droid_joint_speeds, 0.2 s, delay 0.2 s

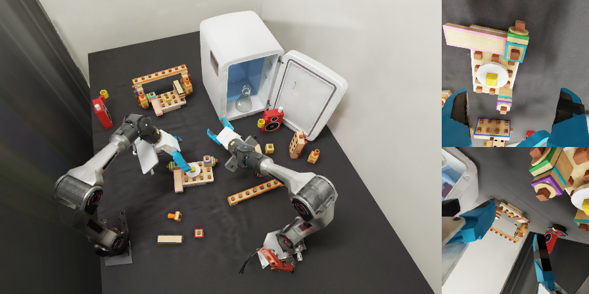R joints 21 88 -53 -66 17 1, 441 -57 134, 75 29 -60, -60 68 -42, 55. L joints 48 94 -77 -16 65 7, 315 72 115, 10 -32 -94, 95 31 0, 121. Camera -191 -45 1030, 51 -3 -86, -3 -100 1

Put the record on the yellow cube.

[0.00, 0.00, 0.00, 0.00, 0.00, -0.02, 0.58, 0.44, 0.12, -0.06, 0.22, -0.14, -0.78, 0.06]
